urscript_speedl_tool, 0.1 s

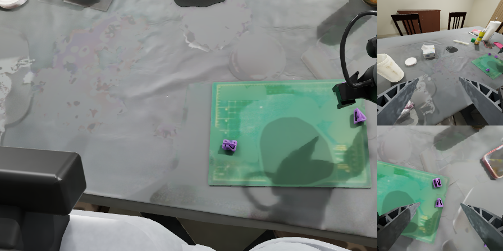R 189 781 338, -7 98 21, 98 4 17, 82. L -540 561 308, 41 59 69, 87 -1 -50, 83. Camera 858, -16 92 36, 99 17 0

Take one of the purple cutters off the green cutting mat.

speedl(in_tool([-0.004, 0.007, 0.011, -0.11, -0.06, -0.01]), a=5) # right
rq_move(1) # right
speedl(in_tool([0.000, 0.000, 0.000, 0.00, 0.00, 0.00]), a=5) # left
rq_move(0) # left
